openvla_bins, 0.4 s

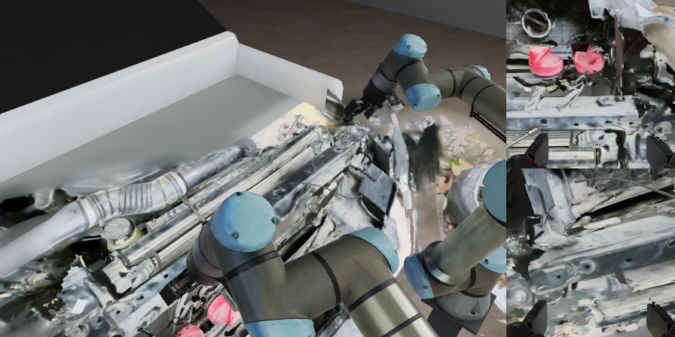R 328 -158 1276, -26 50 82, -85 28 -44, 88. L -113 208 740, -34 47 81, -71 44 -55, 87. Camera 993, 0 -78 -63

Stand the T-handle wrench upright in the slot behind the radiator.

120 123 143 126 136 134 255 128 128 128 128 128 128 254
